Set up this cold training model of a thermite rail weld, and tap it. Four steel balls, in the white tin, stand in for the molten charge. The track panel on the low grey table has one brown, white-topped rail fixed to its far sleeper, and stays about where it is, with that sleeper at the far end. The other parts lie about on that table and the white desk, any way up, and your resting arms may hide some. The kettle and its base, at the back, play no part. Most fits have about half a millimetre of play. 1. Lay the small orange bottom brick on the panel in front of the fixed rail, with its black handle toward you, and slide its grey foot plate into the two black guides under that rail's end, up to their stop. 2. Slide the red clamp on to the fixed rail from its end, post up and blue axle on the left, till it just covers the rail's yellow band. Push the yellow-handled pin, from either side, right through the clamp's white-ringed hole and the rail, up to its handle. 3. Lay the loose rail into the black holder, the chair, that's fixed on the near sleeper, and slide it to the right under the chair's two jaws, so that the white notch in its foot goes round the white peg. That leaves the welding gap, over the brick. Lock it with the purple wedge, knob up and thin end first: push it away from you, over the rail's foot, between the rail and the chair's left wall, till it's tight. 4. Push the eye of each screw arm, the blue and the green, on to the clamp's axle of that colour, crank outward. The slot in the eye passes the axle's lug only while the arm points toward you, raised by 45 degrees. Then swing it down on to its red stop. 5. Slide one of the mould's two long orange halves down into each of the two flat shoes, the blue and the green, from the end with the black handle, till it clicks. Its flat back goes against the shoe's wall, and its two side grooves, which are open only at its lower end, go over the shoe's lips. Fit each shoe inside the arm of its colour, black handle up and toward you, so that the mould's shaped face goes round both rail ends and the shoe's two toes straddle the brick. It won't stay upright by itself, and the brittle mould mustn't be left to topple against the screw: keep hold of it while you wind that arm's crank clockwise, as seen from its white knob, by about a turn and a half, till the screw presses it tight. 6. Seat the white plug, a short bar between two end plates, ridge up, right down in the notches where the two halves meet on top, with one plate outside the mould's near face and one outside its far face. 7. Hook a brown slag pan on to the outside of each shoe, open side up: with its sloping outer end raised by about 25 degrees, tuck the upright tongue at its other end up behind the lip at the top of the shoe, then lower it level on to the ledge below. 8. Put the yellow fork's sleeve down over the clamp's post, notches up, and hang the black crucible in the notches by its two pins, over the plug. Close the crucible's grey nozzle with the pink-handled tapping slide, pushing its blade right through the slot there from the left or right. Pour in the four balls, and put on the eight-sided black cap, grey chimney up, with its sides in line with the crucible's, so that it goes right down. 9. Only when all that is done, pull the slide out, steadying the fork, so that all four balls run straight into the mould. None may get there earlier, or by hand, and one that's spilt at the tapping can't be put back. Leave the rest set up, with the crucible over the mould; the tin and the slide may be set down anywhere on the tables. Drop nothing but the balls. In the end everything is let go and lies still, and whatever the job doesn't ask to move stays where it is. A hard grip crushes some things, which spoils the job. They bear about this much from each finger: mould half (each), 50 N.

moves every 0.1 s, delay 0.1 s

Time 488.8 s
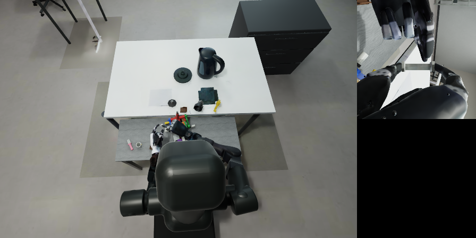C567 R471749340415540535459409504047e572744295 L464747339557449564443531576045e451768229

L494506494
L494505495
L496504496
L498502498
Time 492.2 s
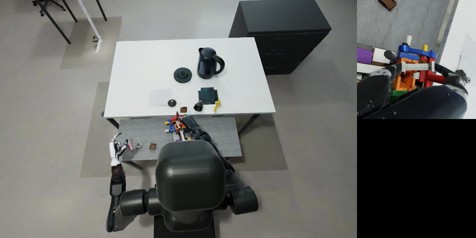C567 R492750346443580518463456582047e562757277 L411736320570492571432464564046e411754211

R500498499491505501490 L485499496501498508500e500499497
R500497502491506501490e468499499 L493499498500499503500e505503499
R505501505488508498490e461497502
R501503504488507500490
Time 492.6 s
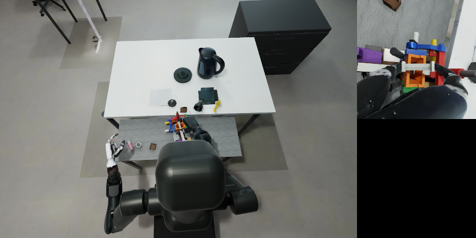C567 R495751346446584511469468590047e552758275 L407735319569498572434458562046e410752210

R494504502491503501490
R498505502493502500490
R500503502495502500490e477497498 Le509506502
R499503502497501500490e475498495 Le510507502
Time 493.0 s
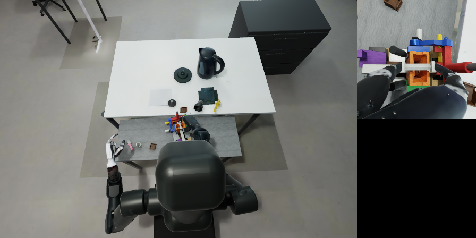C567 R496754347449586502475483595047e543757276 L407735319569498572434458563046e411753210

R494504499497500502490
R494507498497499501490
R497508499
R499505500e491499497
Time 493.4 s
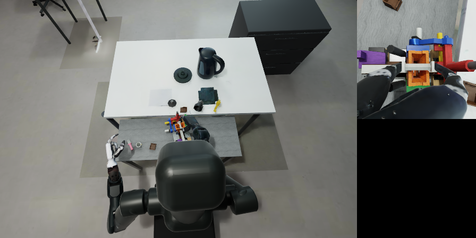C567 R495756348449586500476486596047e538756275 L407735319569498572434458562046e413754210

R499502500e491499497
hold
hold
hold
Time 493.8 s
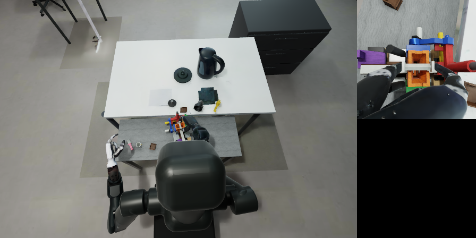C567 R495756348449586500475486596047e536756274 L407735319569498572434458562046e413754210

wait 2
R501504501
R502507501500500502490
R502508501
R503508501499500501490
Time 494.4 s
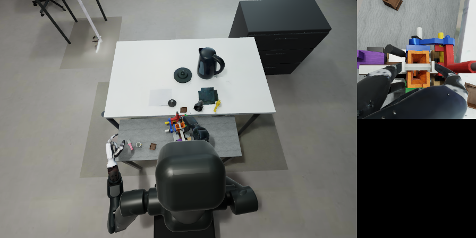C567 R495758348448585499475485596047e536756273 L407735319569498572434458562046e413754210

R501505501
R500502502
R500501503
R499501504
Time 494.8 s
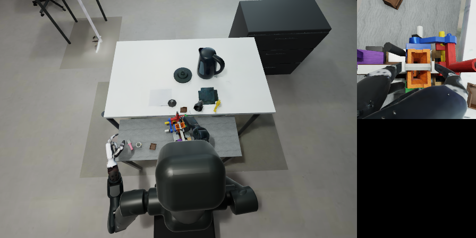C567 R495760348447585499475486596047e536756273 L407735319569498572434458562046e413754210

R500502503498500500490e496498503
R501503502497500499490
R501502501497500499490
R500502501496500499490
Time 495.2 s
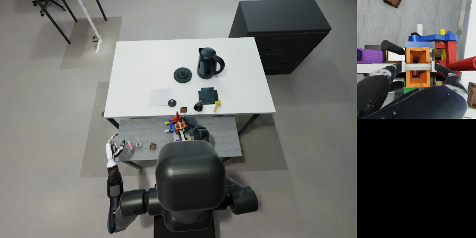C567 R496761349448585497475489596047e535756274 L407735319569498572434458562046e413754210

R501503501495500499490
R501504501495501499490
R501504501497501499490
R501504500498500499490
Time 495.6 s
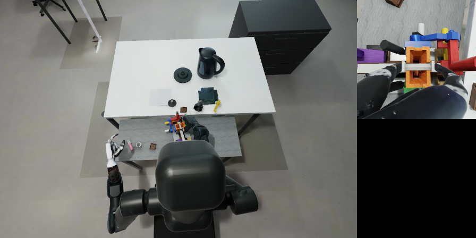C567 R495762350449586492475494597047e535755275 L407735319569498572434458562046e413754210

R501503500
hold
hold
hold
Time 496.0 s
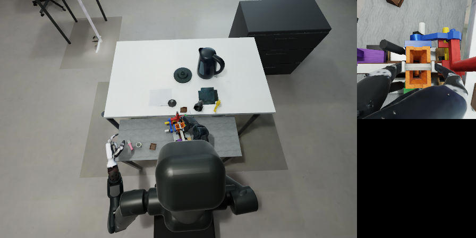C567 R495762350450586491475495597047e535755276 L407735319569498572434458562046e413754210

R500500499499500500530
R500500499500500500530
R500499499500500500521
R500499500501500500506
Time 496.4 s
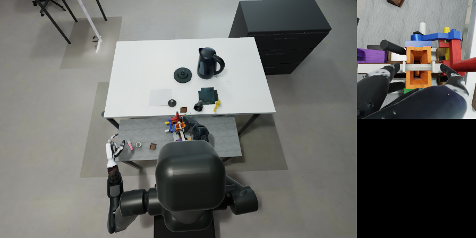C567 R495763349450586490475496597063e535755276 L407735319569498572434458562046e413754210

R501497500
R503494500
R505490501
R507488502
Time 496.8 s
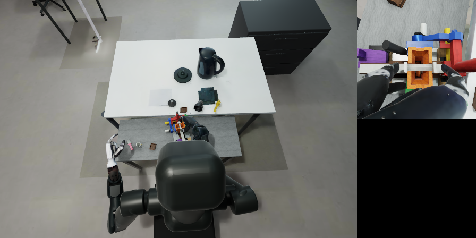C567 R495762349450586490474496597065e535755276 L407735319569498572434458562046e413754210

R510484504e499496508
R511480504e500495510
R506484504
R502491503
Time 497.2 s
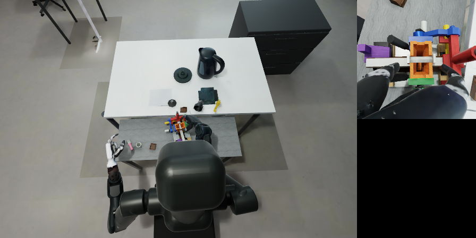C567 R499757349449586490475497597065e535754278 L407735319569498572434458562046e413754210

R501497501
hold
hold
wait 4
R503499508500503499500
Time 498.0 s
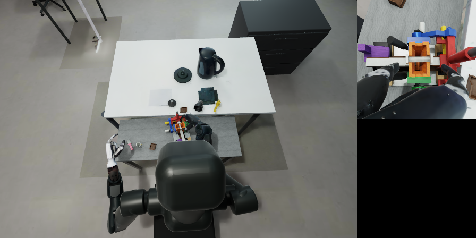C567 R499756350449586491475496597065e535753279 L407735319569498572434458562046e413754210

R507498516500506497500
R510499526499508494495
R512499534499509492495
R508498526499506495500e489486516
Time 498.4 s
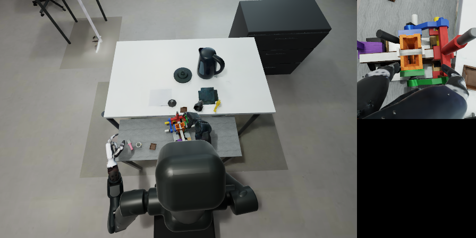C567 R502757356454589493483499598065e535751283 L407735319569498572434458562046e413754210

R506499527497503494500e487482520
R503502532494503493500
R499502531494502493500
R498494530496503494500
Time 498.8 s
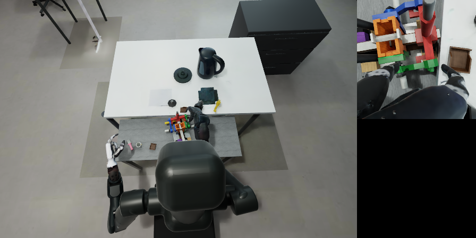C567 R506760366463592490489507599065e532744291 L407735319569498572434458562046e413754210

R499492528496505494500e486471525
R498492525496504495500e483470522
R492491519496502497500
R489492511
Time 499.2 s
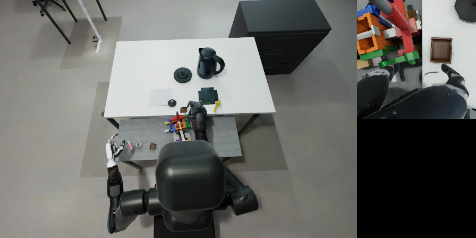C567 R507760376469594486497514599065e529735299 L407735319569498572434458562046e413754210

R494495510500500498500
R498499510500501498500e490488505
R500502508499501498500e489487505
R496501507498500499500
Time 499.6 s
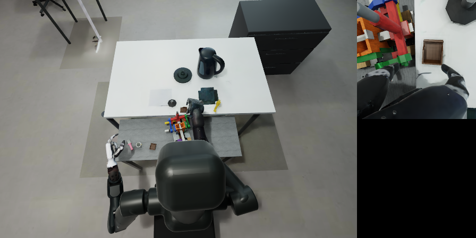C567 R507759380473595485499516599065e526730303 L407735319569498572434458562046e413754210

R493500507
R496500508499500498500
R498500506
R499499504e493493501
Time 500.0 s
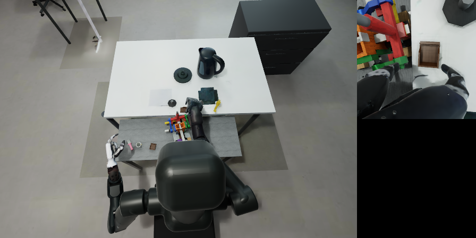C567 R505760382475595483499518598065e525726305 L407735319569498572434458562046e413754210

R501498503e494496500
R496498500
R495499499
R496500500
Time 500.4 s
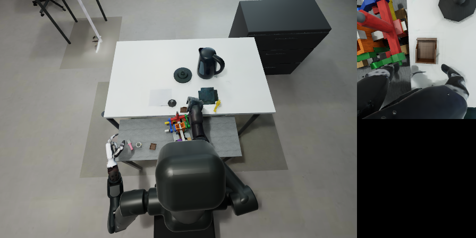C567 R507760383475595483501518598065e524725305 L407735319569498572434458562046e413754210

R498500500
hold
hold
hold
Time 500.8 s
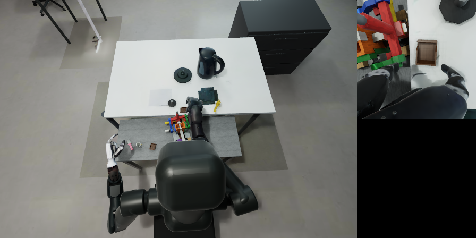C567 R506760383475595483500518598065e524725305 L407735319569498572434458562046e413754210

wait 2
R493504504
R486509508
R484512508
R487512507
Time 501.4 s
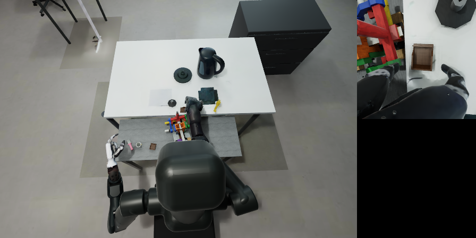C567 R503762385475596484500517599065e523723306 L407735319569498572434458562046e413754210

R491514502
R493516497
R496516496
R496514495
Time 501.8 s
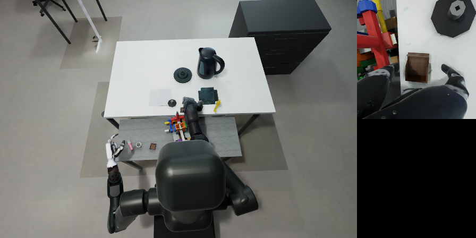C567 R499767386476596484499516599065e522721307 L407735319569498572434458562046e413754210

R499510496
R500505498e494499498
R502503500500501500460e495498499
R499503500500500501460
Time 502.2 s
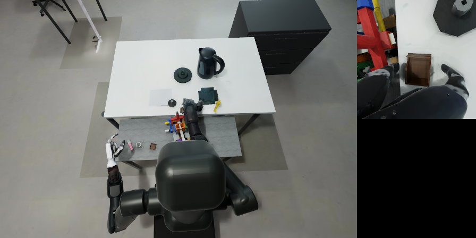C567 R500770385476596484500517599054e521721306 L407735319569498572434458562046e413754210

R499502500500500501460
R500503500500500500468
R500502500500500500468
R500502499499500500468
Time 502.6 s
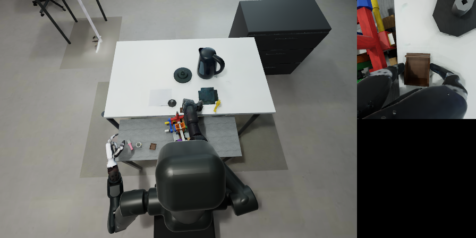C567 R499771385475596484500516599037e521721306 L407735319569498572434458562046e413754210

R501502499
R501502499
R500497499
R498491499
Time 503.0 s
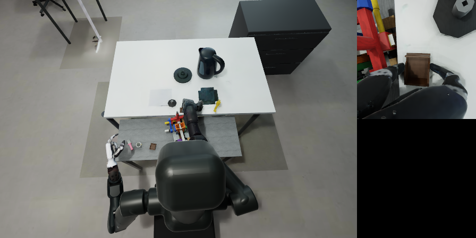C567 R499771385476596484500517599037e521721306 L407735319569498572434458562046e413754210

R499486500
R499482501
R500479502
R500477502
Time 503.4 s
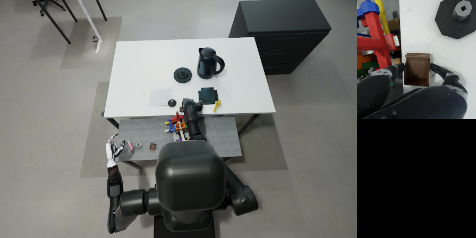C567 R499766385475595482499518598037e520720306 L407735319569498572434458562046e413754210

R500484502e493494499
R500492502e494496499
R496497500
R497498500
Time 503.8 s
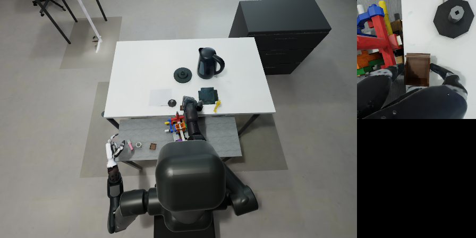C567 R499762385475595483500517598037e518718306 L407735319569498572434458562047e413754210

hold
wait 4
R504494499503493498490
R508487498506486496490
R510486496508485495490
